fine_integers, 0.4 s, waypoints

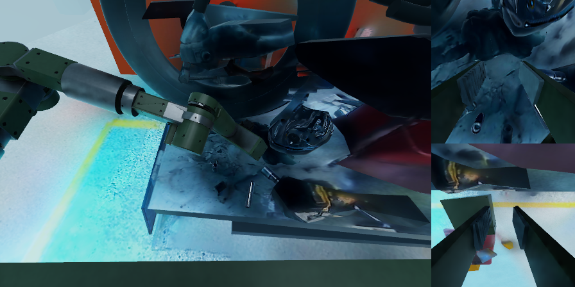R 263 -410 223, 0 0 -100, -10 -99 0, 31. L 503 -97 76, 32 -40 -86, -70 -71 8, 48. Base. Head 0 52. Camera 141 -2 555, 61 -1 -79, -1 -100 0
26289,-40959,22262,-31348,1585,-57,3123,50259,-9727,7577,25947,-10366,6670,4776,0,0,0,2,9067

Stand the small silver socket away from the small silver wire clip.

26290,-40959,22262,-31349,1588,-66,2977,46524,-455,6500,28978,-9240,3899,4677,0,-3,-3,-4,9051
